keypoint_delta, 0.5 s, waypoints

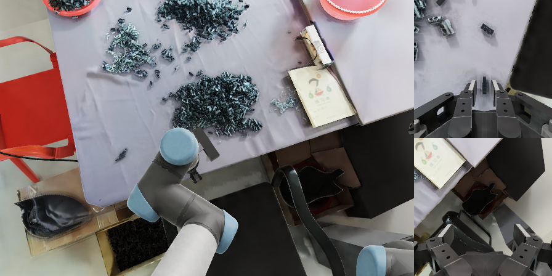R 472 533 132, 2 100 -2, 90 -2 -44, 85. L -59 810 116, -1 100 0, 55 1 -84, 22. Camera 834, 0 97 24, 100 0 0

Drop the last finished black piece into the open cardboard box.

R500500500 L498503499490500517514501481
